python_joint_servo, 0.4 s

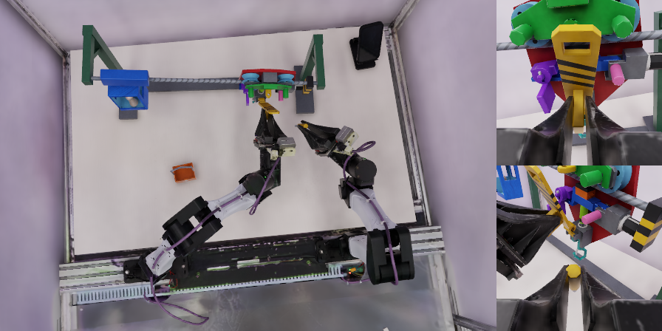R joints 2 76 25 71 -42 13, 348 -172 267, 67 70 26, 72 -69 1, 12. L joints -59 123 75 83 -49 42, 391 -73 281, 93 -8 37, 0 -98 -22, 10. Camera 40 21 1391, 19 -3 -98, -10 -99 1
right.servo_j([0.029, 1.331, 0.443, 1.245, -0.734, 0.226])
right.gripper.move(0.012)
left.servo_j([-1.034, 2.141, 1.302, 1.453, -0.851, 0.725])
left.gripper.move(0.010)

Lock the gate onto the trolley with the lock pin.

right.gripper.move(0.000)
left.servo_j([-1.031, 2.146, 1.294, 1.458, -0.859, 0.733])
left.gripper.move(0.000)
